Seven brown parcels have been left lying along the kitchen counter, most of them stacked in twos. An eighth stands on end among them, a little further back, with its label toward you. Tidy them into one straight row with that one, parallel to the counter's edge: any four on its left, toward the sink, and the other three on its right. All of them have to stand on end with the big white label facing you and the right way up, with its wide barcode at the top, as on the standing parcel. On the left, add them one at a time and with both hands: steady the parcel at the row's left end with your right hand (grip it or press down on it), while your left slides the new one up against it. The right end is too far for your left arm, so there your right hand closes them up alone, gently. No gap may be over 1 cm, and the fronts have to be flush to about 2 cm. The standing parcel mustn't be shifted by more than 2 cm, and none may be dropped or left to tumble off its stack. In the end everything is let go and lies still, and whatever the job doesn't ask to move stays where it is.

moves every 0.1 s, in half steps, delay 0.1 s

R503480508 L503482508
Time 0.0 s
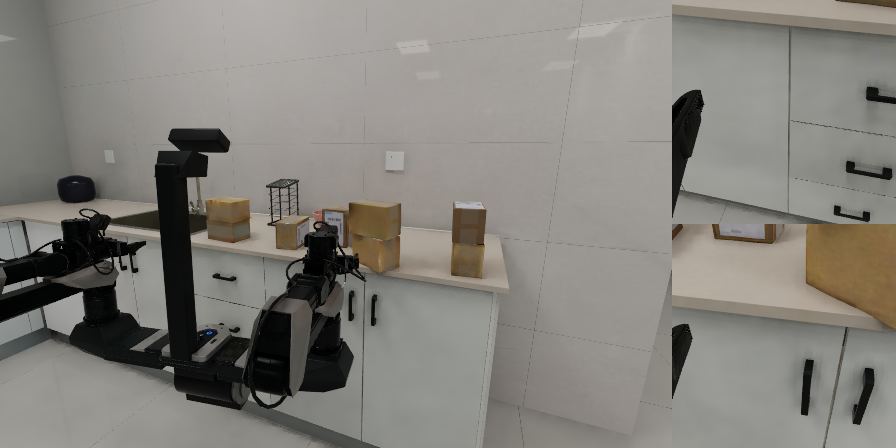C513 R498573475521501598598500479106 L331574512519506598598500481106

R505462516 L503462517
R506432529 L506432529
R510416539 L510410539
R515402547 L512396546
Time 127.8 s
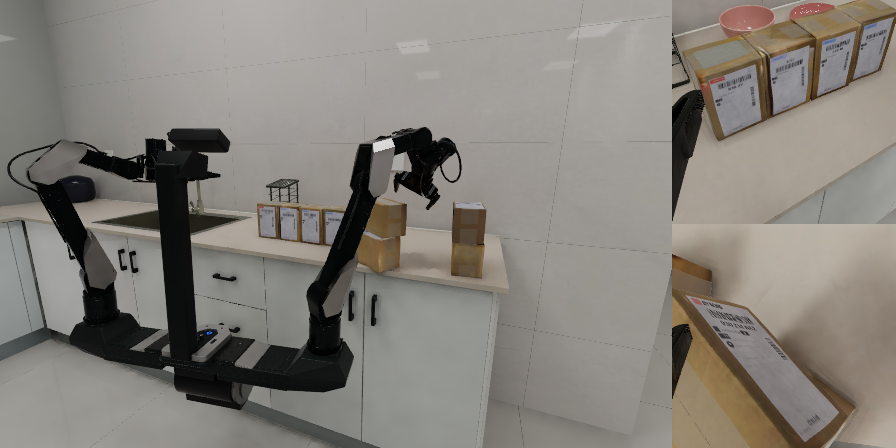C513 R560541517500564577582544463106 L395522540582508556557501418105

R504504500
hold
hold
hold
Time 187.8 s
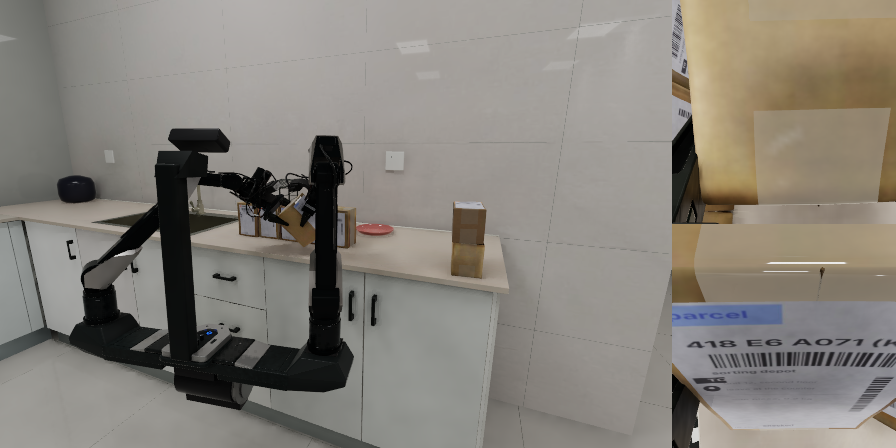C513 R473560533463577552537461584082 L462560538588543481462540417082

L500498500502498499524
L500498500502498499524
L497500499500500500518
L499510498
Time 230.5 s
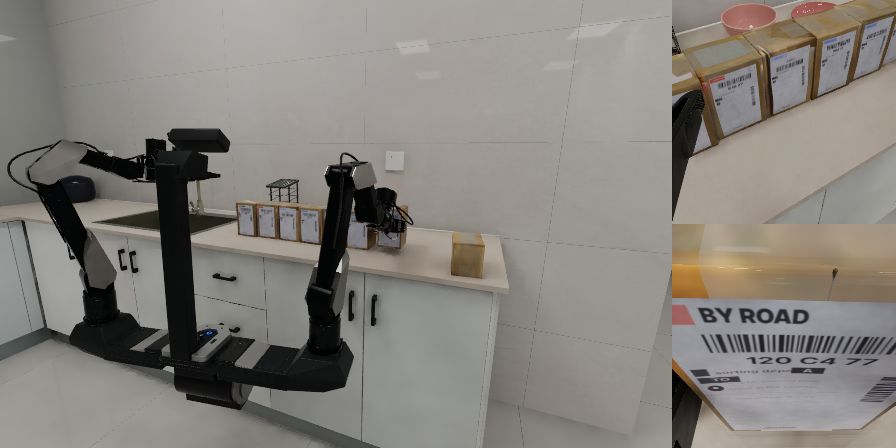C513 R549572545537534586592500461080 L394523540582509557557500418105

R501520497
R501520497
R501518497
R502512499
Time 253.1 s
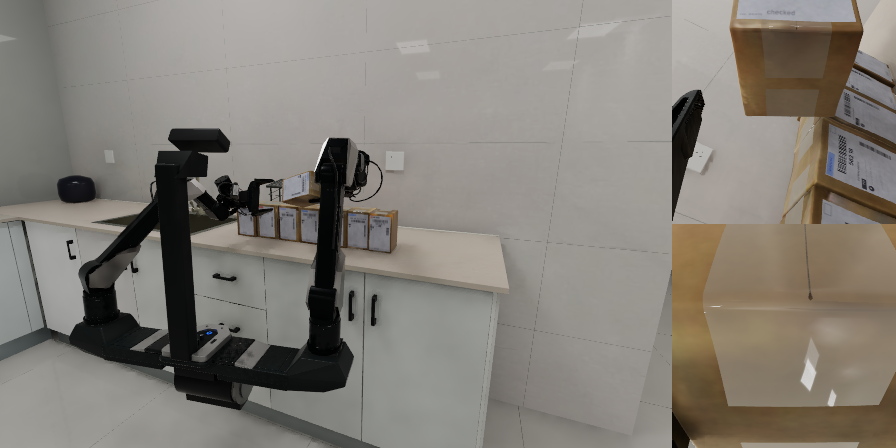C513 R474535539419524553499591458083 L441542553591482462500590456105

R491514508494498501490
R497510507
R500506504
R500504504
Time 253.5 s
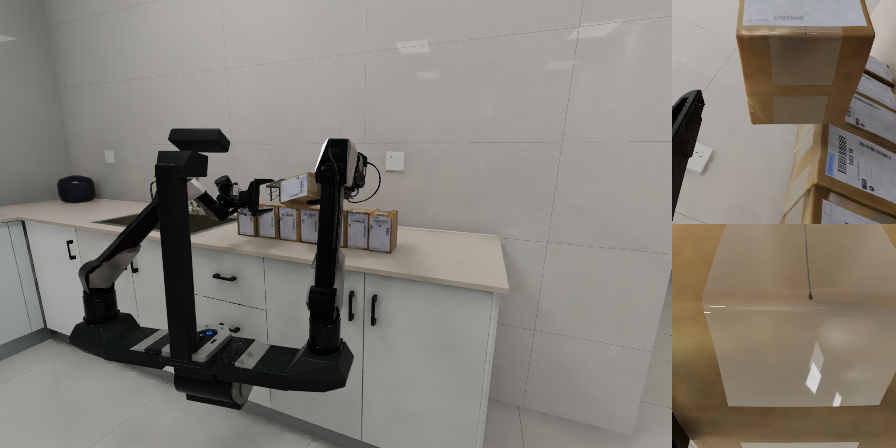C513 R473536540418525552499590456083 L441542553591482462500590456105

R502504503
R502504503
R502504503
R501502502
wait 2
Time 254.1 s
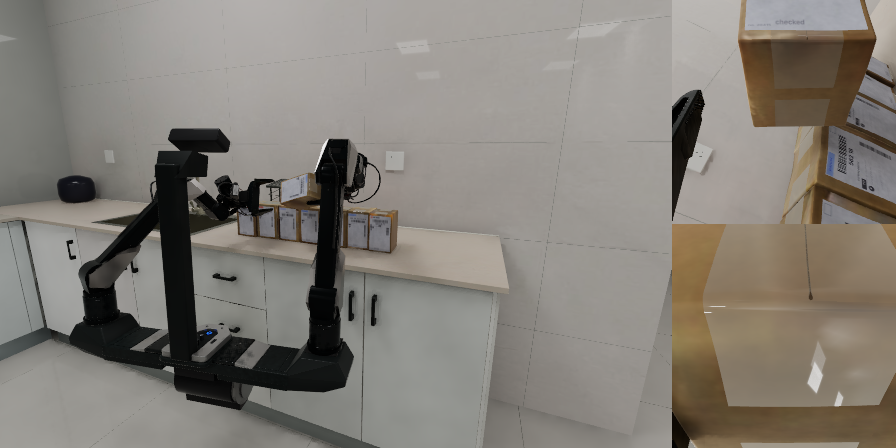C513 R473537540418525552499589455082 L441542553591482462500590456105

hold
L528502497
L554504492501498502500
L569502486
L564500486
L553500491
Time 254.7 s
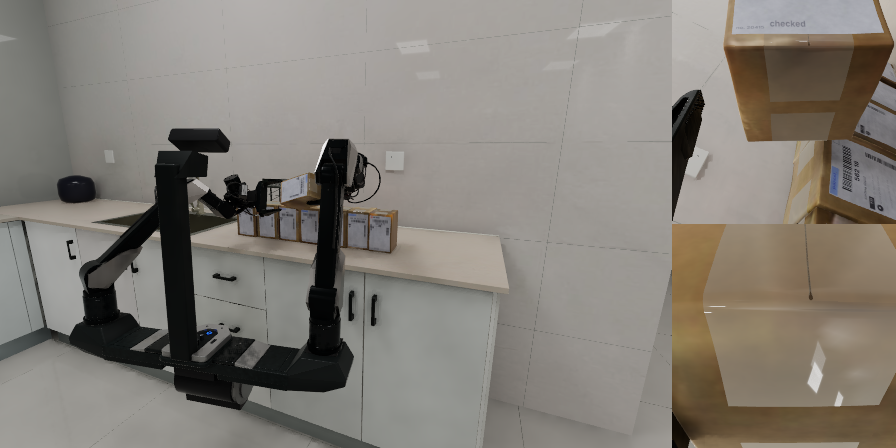C513 R473537540418525552499589455082 L451541551591483463499590456105

L539502495
L532500494
L528500497
L526500496
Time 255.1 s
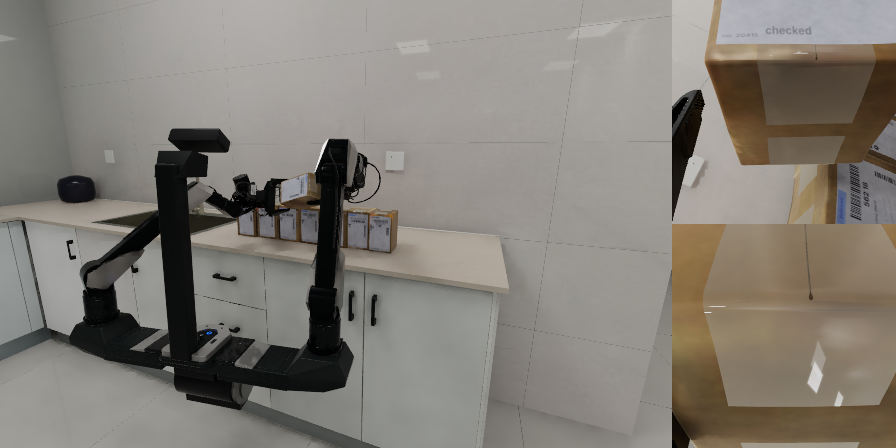C513 R473537540418525552499589455082 L458541551591483463499590456105

L521502496
L518502496
L518500496
L518500496
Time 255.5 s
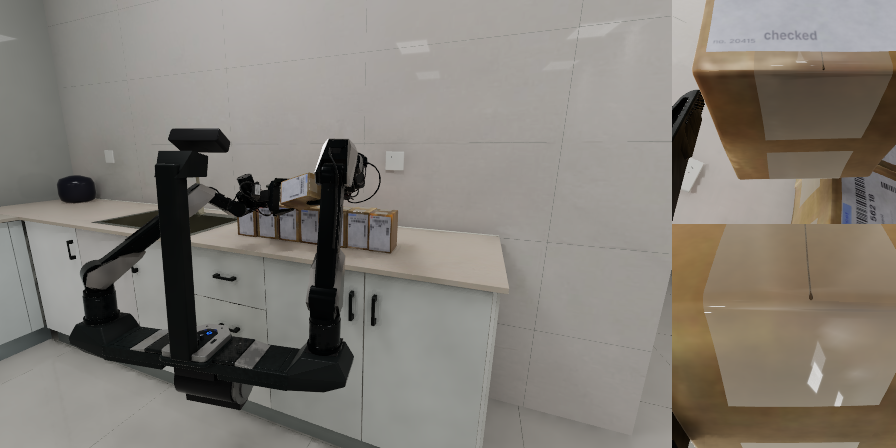C513 R473537540418525552499589455082 L461541550591483463499590456105

L517502497
L511502498502500499460
L506502499502500499460
L503502498500500500470
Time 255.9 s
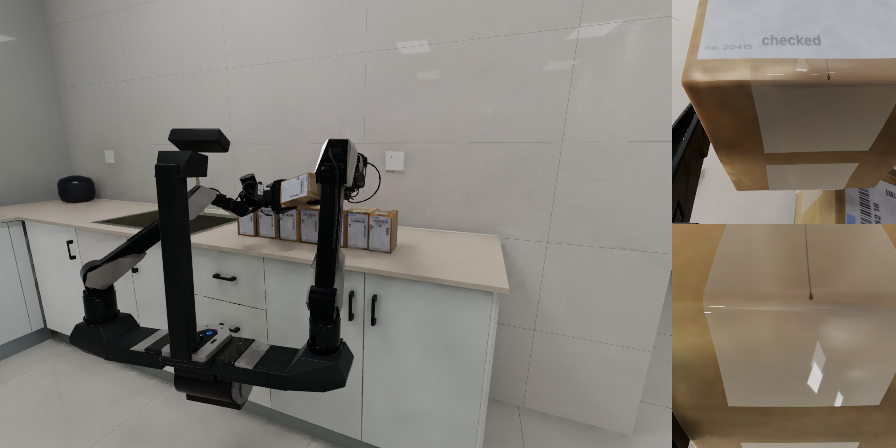C513 R473536541418525552499590455082 L463541550591483463499590456082

L502500499499498498480
L502500499499498498480
L502500499500498500480
hold
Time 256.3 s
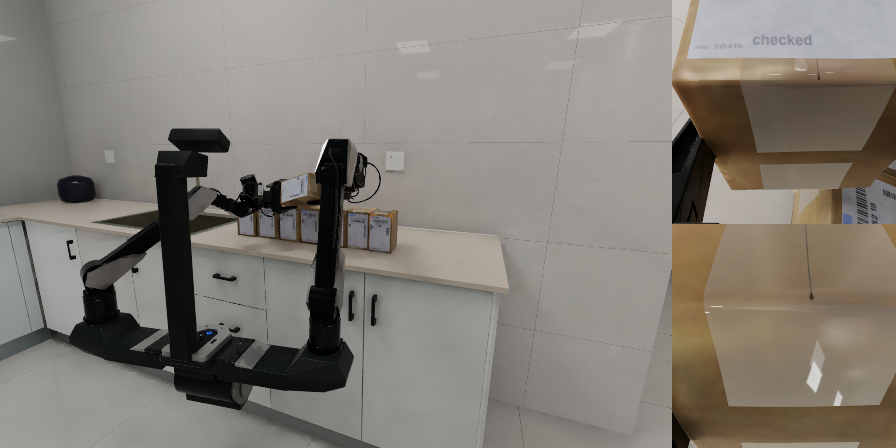C513 R473537541418525552499589455082 L463542550591483463499590456082

hold
hold
hold
R500502500500500500525
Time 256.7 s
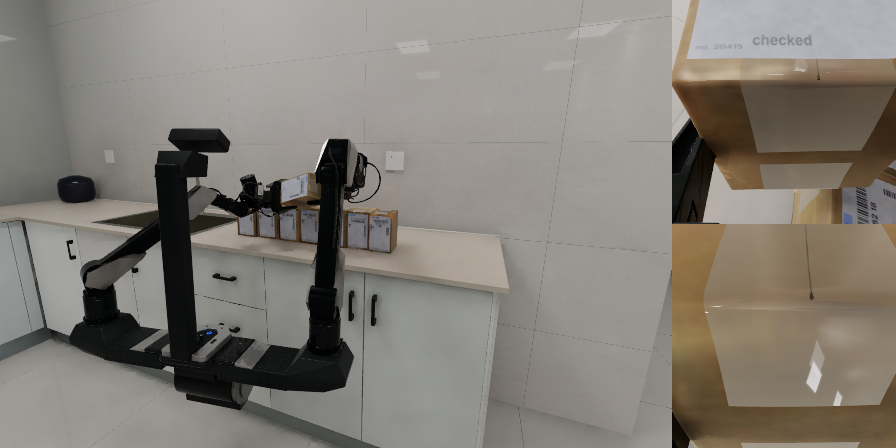C513 R473537541418525552499589455085 L463542550592483464500590456082

R500500500500500500525
R500500500500500500518
hold
hold
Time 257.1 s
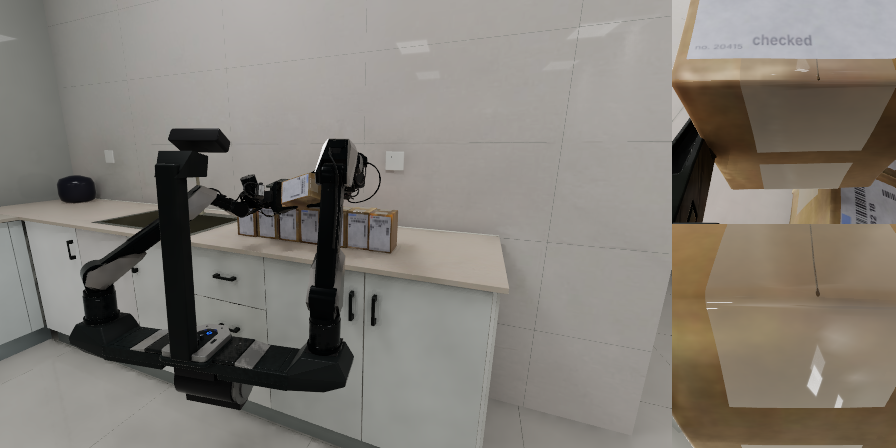C513 R474537541418525552499590455106 L463542550592483464499590456082

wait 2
R522494486
R544488473
R564482467
R569482467
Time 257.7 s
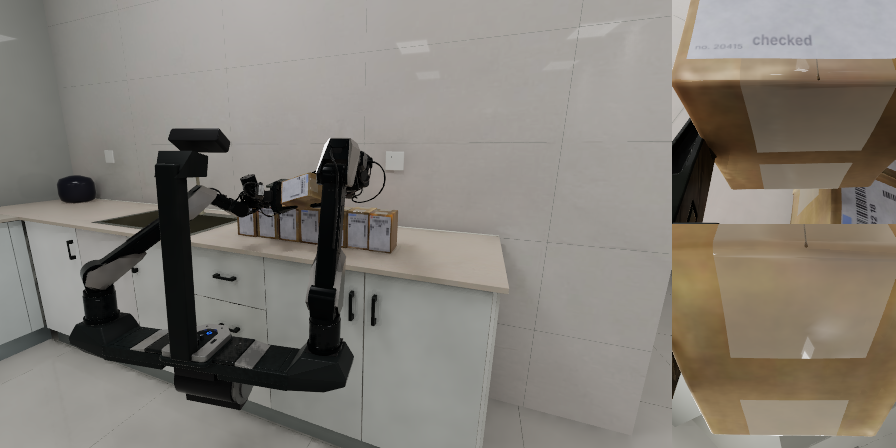C513 R479535535418525551501590457106 L463542550592483464499590456082

R555486478
R544490487497506499500
R537490484502504496500
R532488480508510490500 L511500498499492498490
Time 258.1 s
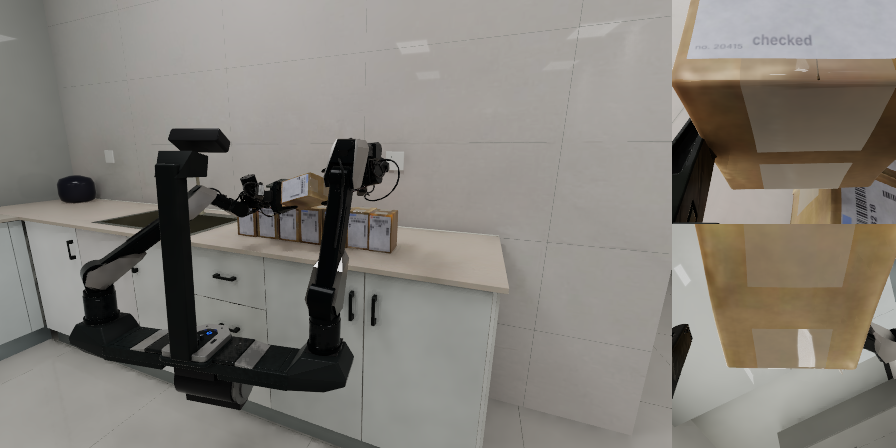C513 R488532530419526552502591458106 L463542550592483464499590456082

R529488482510514486500 L523498495499482498490
R526480470517518478500 L535496485500474500490
R531472462520524476500 L541496475498468501490
R537466461519528474500 L543496474497466499490
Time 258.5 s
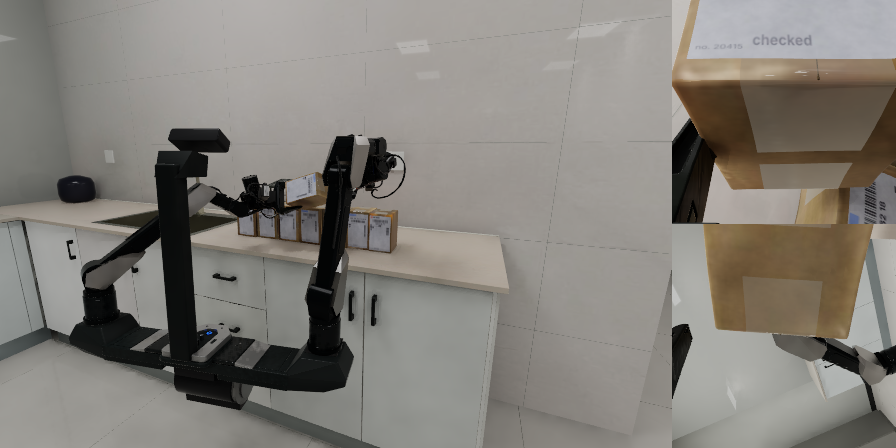C513 R494529526429529564507593465106 L469541550597482483509589456082

R539464464516528473500 L544496473497466499490
R541472479513530471500 L545496474499466498490
R541482491508530471500 L546494472499466498490
R538490500506530472500 L546496472498466501490
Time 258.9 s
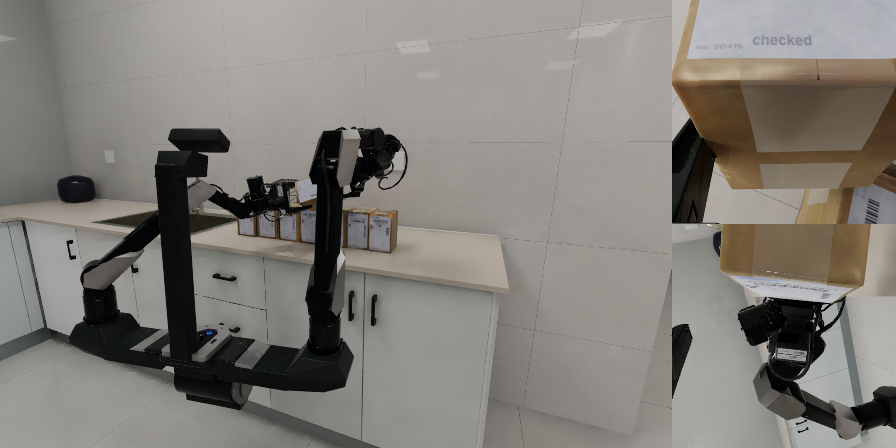C513 R502525523449536578519593470106 L477540548598481510522589459082

R532494506506528475500 L544496473498470501490
R517496504507516484500 L530496479500482500490
R508498505506512487500 L526498484502486499490
R510504508503514486500 L524500492500482500490
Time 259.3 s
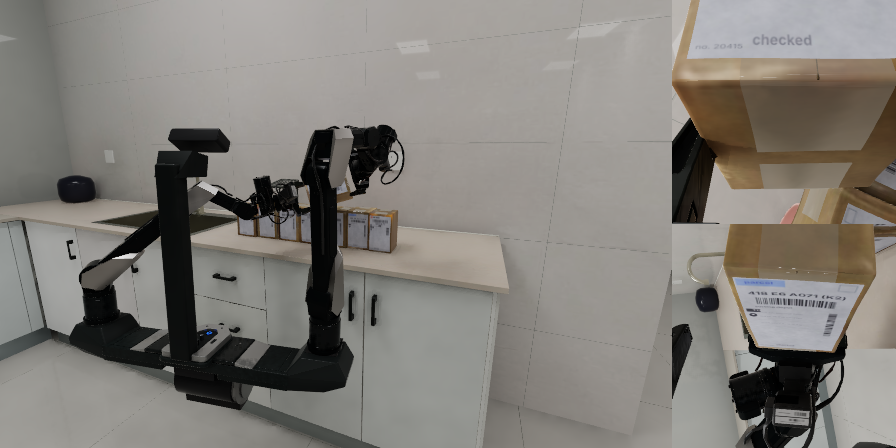C513 R507524524467538586527591470106 L483540545594482527528589463082

R505504509503512486500 L523498488499484498490
R504502507503510489500 L523498484500488500490
R500502504501506494500 L515498491502492499490
R500502504501506494500 L514498492502492499490
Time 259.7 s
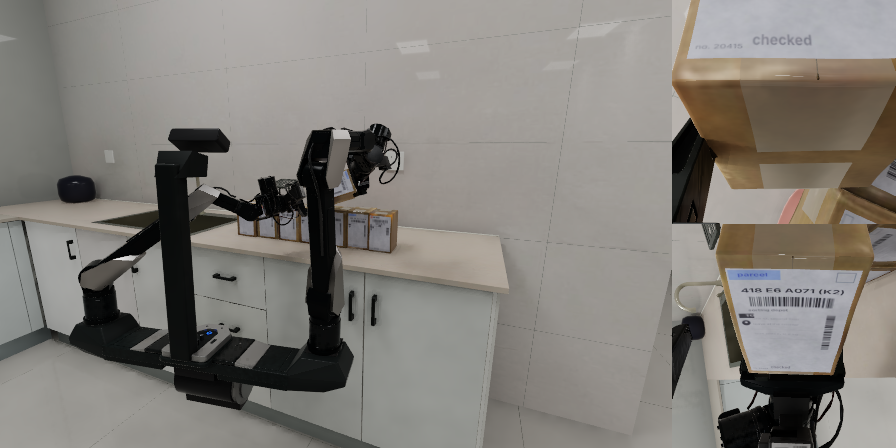C513 R509525526476539589531590469106 L487540544591481536531589466082

R501504506501508490500 L515498493499488498490
R500506507503508489500 L518498487499488498490
R497504507502506492500 L515498486500492500490
R497502502 L508500490
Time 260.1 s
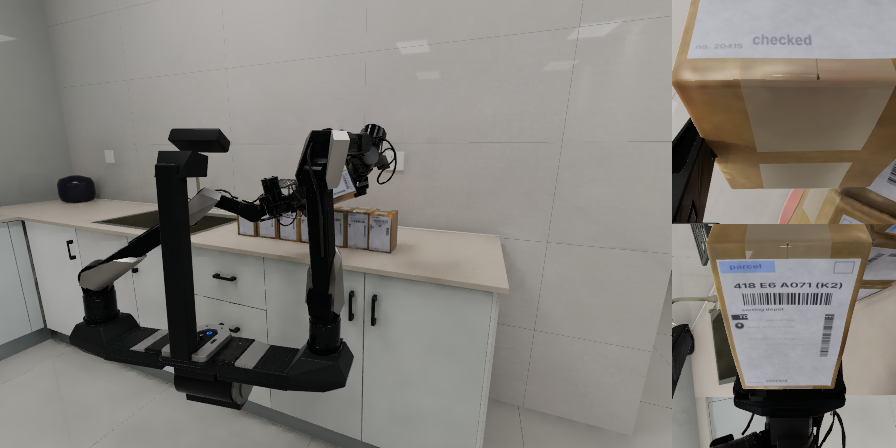C513 R509526528483540590535588468106 L489539543588482543534588468082

L502498496
hold
hold
R492508517502504499500
R481516533
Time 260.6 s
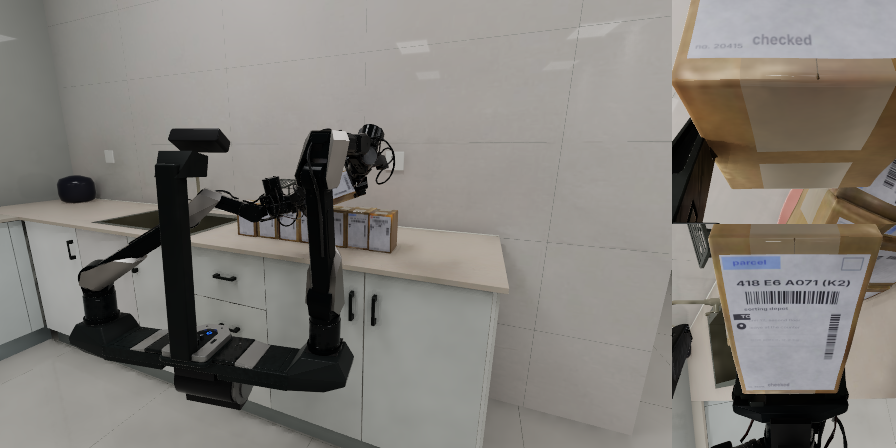C513 R509526529485539591535588468106 L489539543588481544534588468082

R466528547500500500500
R463532554
R475530539
R479528534
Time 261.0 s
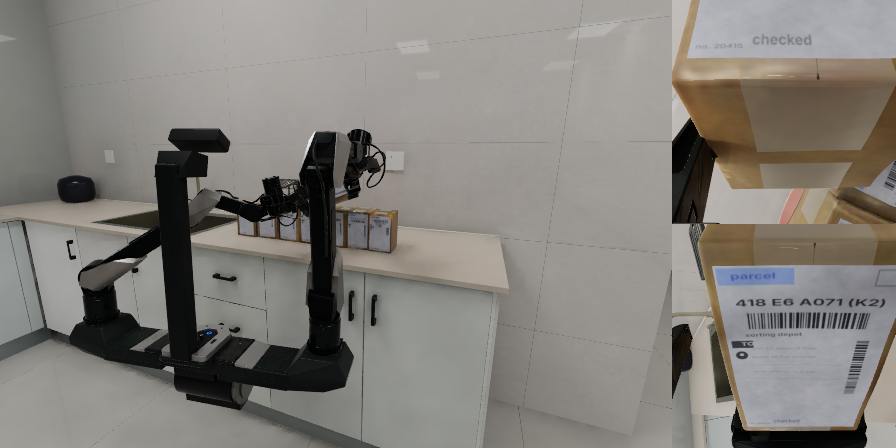C513 R503530537485538591535588469106 L489539542588481544535588468082

R483522534
R478526533
R484524527
R488520522
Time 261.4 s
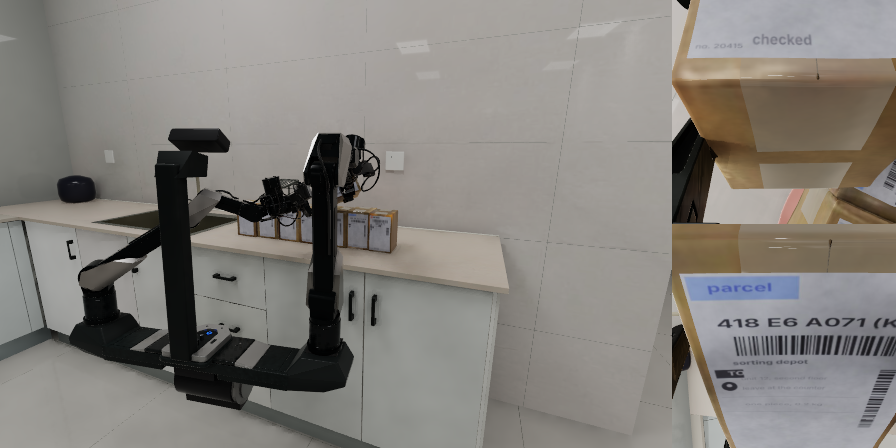C513 R500533542486538591535588468106 L489539542588481544535588468082

R491516520
R492514517
R492514517
R492514514
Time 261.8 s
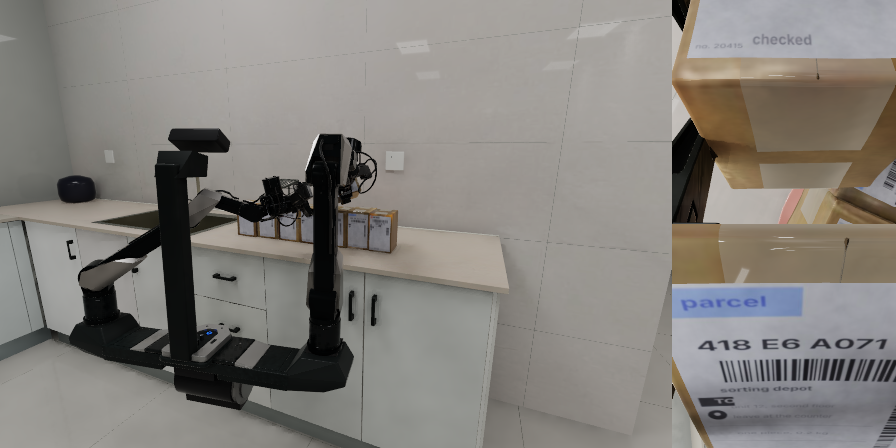C513 R498535545486538591535588469106 L489539542588481544534588468082

R492514514
R494514513
R496510509499502498460
R499508506499502498460
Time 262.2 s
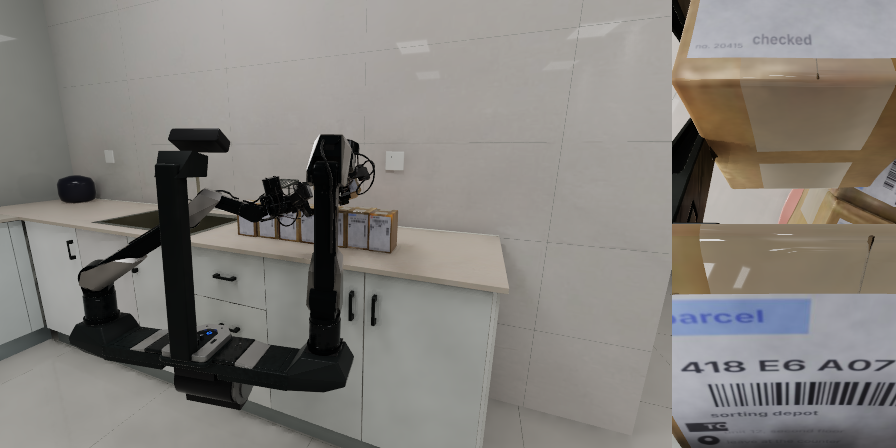C513 R497536547486538591535588468092 L489539542588481544534588468082

R499506503498500501471
R497502502498498501480 L502504499
R497502502498498501481 L502504499
R498502504501498502481 L502504499
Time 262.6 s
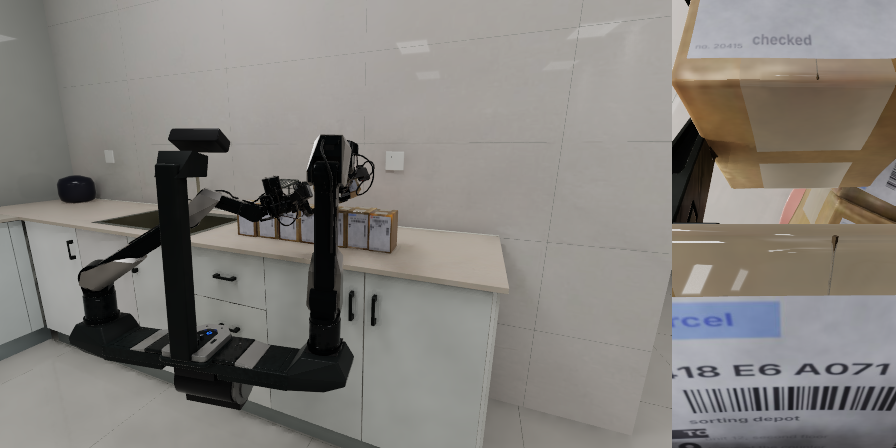C513 R497537547487539591536588468082 L489539543588481544535588468082

hold
hold
hold
hold
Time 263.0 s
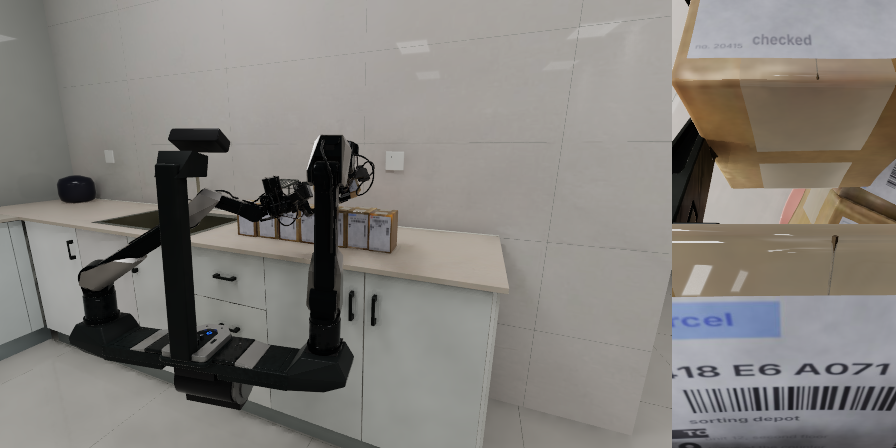C513 R497537548487539591535588468082 L489539543588481545535588469082

hold
L501500497500502500524
L501500497500502500524
L502500499500500500519
L499500506
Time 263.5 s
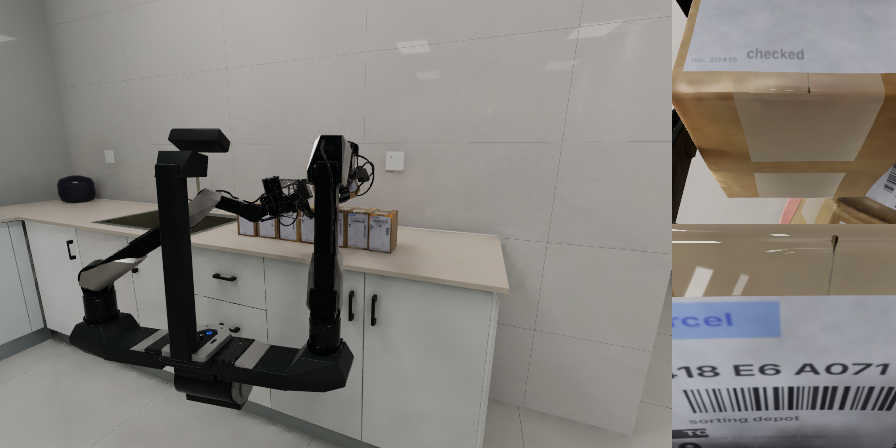C513 R497538548485539591534588468082 L489539541588481543535588468105

R503496498 L497502507
R503496498 L499504506
R502496499 L499504506
L474506492
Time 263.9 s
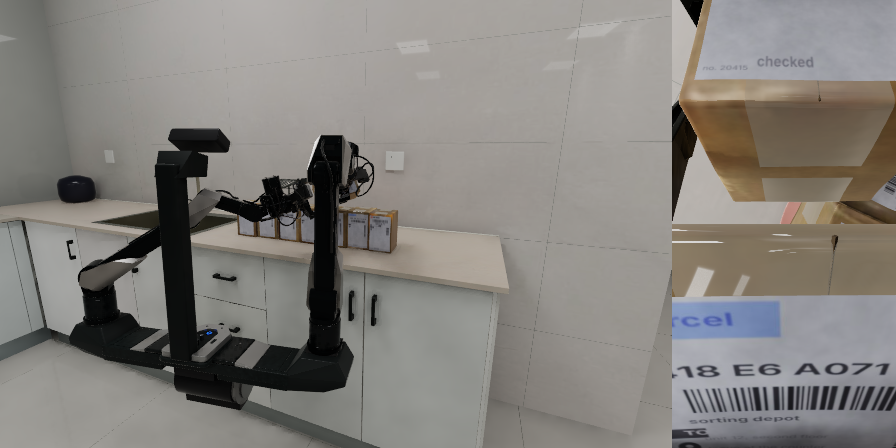C513 R497538548485539591535588468082 L489538542588481543535588468105

L451512478
L438512472
L437510471
R520488497493504493490 L453510489501506502500
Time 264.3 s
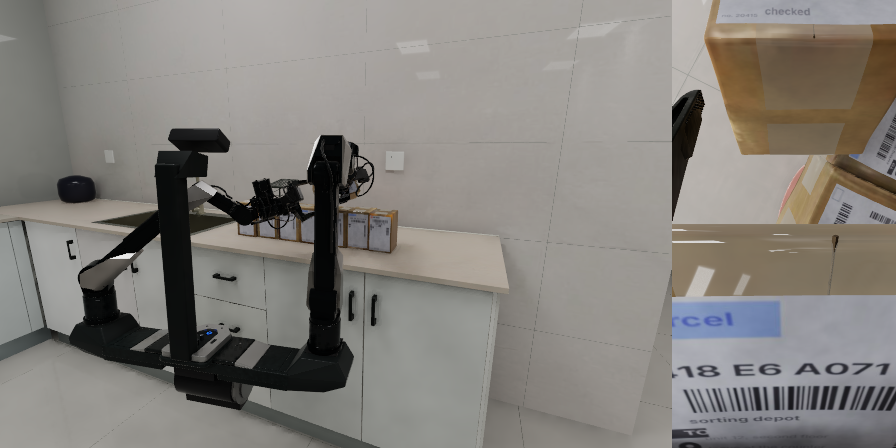C513 R497538548486539591535588468082 L479541538588480544536588469105

R539480495485504488490 L468508508505510504500
R561468495487506482490 L480502517504504502500
R571470494486506478490 L489502516
R556478496489504483490 L497498502
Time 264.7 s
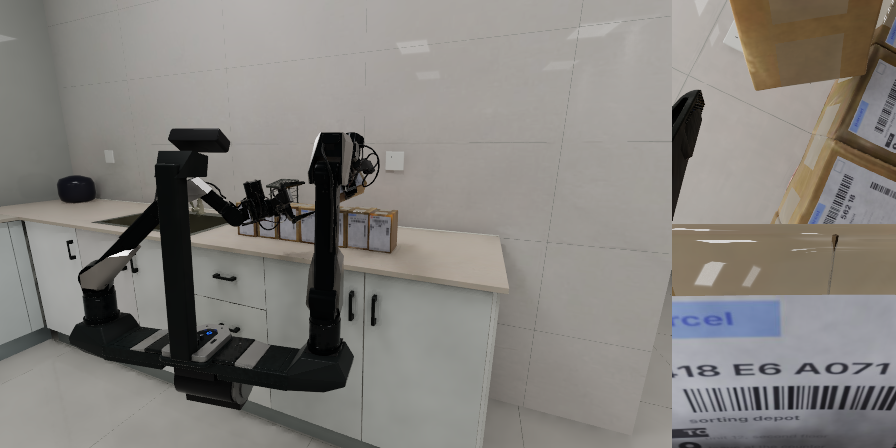C513 R506533545493549587545579459082 L475542539590481540533589469105

R558480495494506478490
R566482489494504471490
R554486492496504479490
R559486492499504479490
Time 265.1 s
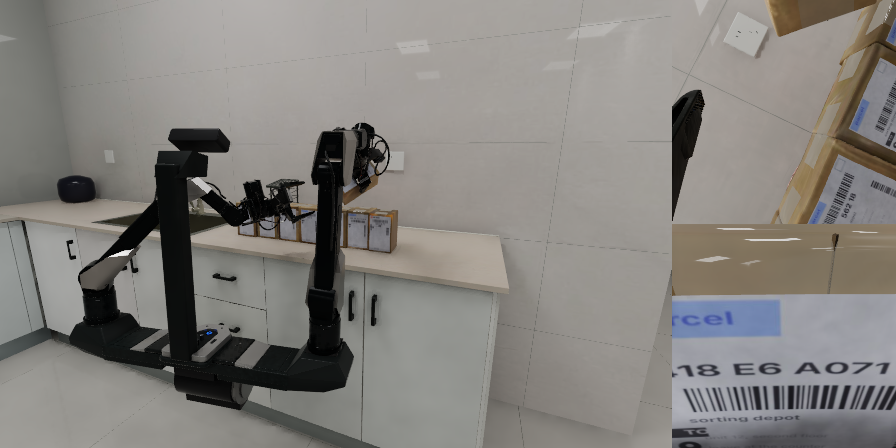C513 R517528543504552585557569456082 L475542539590481540533589469105

R566490489498502473490
R560492491499504479490
R560494491499506479490
R570498487499504475490
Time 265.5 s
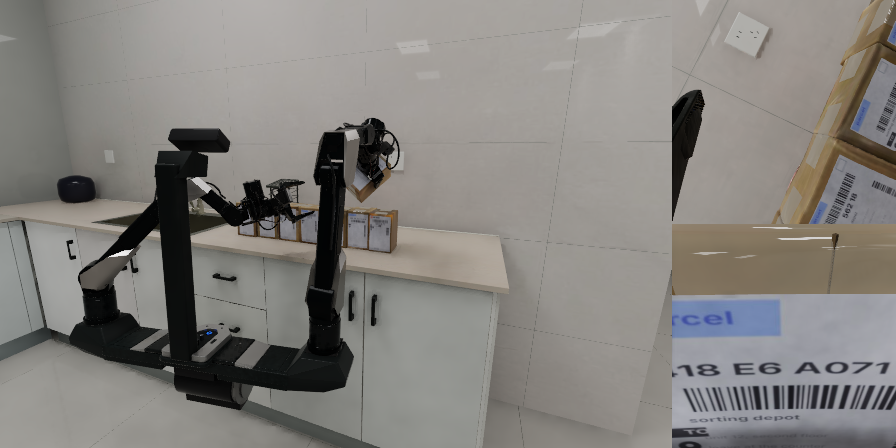C513 R527525541513551585568558455082 L475542539590481540533589469105

R567498487501506478490
R570502487502506480490
R572508486501504478490
R577510483502506477490
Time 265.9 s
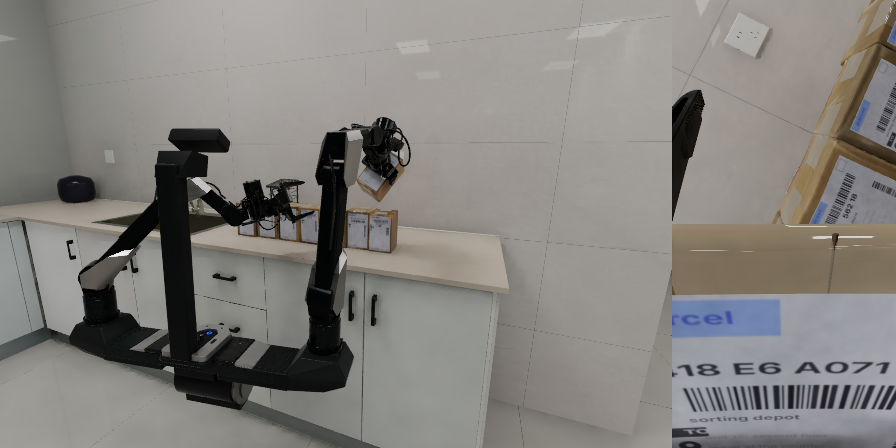C513 R541524538524546585576545454082 L475542539590481540533589469105

R573520485503506479490
R572526484505506481490
R572528484505504481490
R569538486506504482490
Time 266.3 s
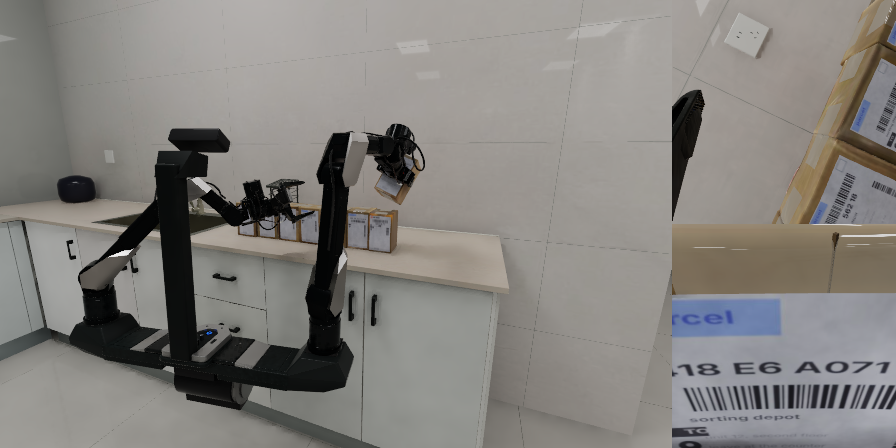C513 R557528535534537586582533453082 L475542539590481540533589469105

R565546488506504482490
R564556489504502483490
R556564496504500483490
R550574502504500483490
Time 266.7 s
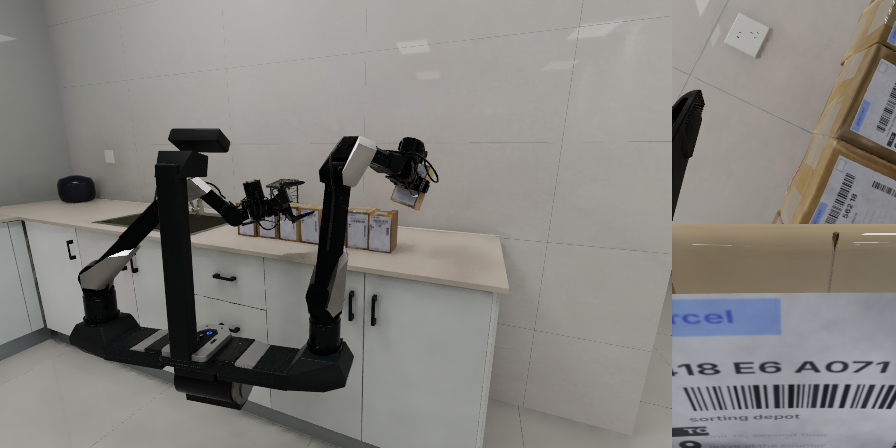C513 R567534534540528588585524454082 L475542539590481540533589469105

R544582503503500486490
R534586509503498486490
R526588515502496485490
R520590518502494485490
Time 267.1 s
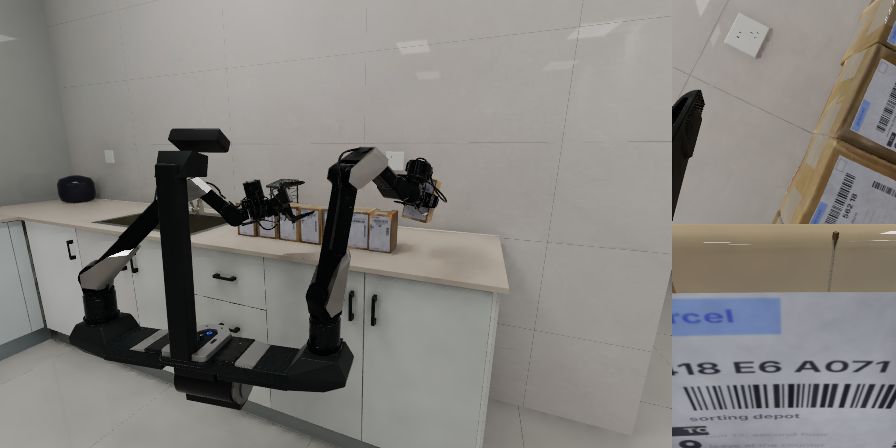C513 R574547536542518589589514456082 L475542539590481540533589469105

R512592519502496487490
R503592520502496487490
R497584521500494488490
R495558515500496496490
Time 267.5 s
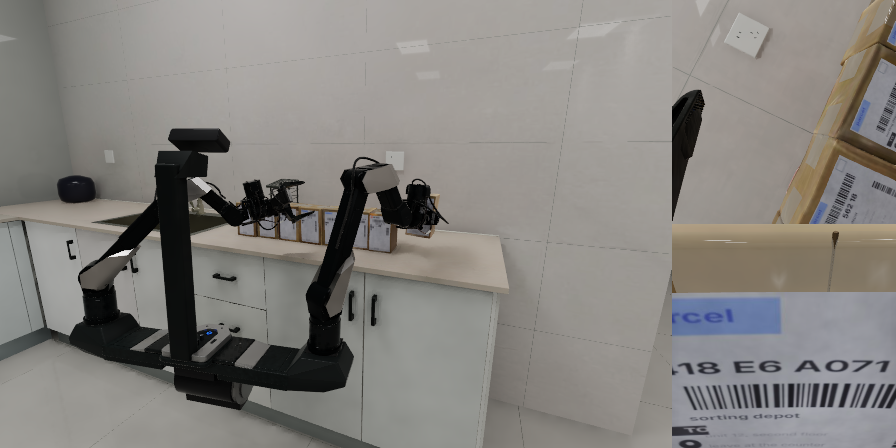C513 R575561540541511591591504459082 L475542539590481540533589469105

R494550509499498498490
R493540507501498494490
R491544508500498496490
R494542506497498499490
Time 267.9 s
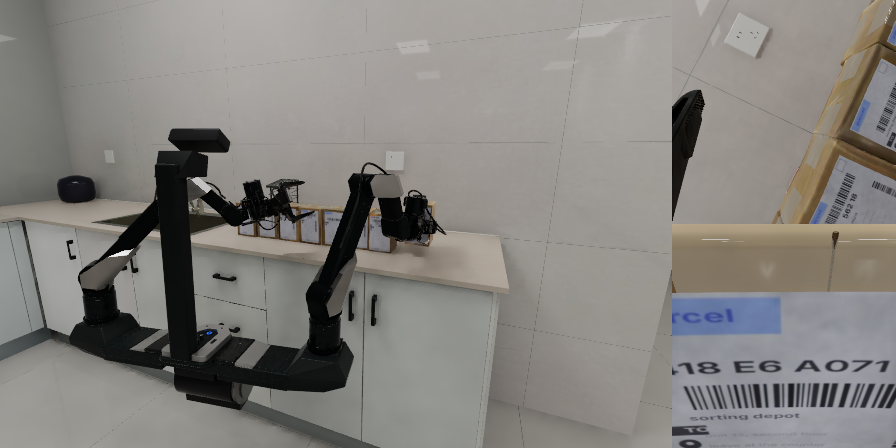C513 R574568541540509591592501460082 L475542539590481540533589469105

R497534502
R498524501
R498526501
R498526501
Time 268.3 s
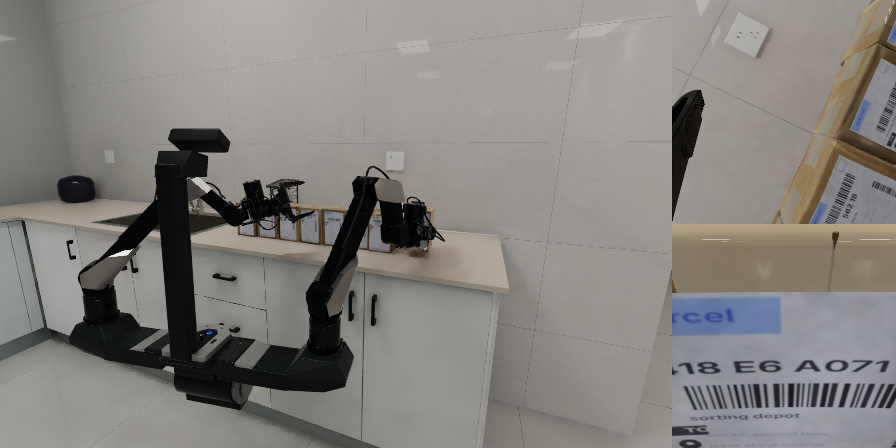C513 R574571541540508591592500460082 L475542539590481540533589469105

R498526501
R498524501
R498520501
R498514501
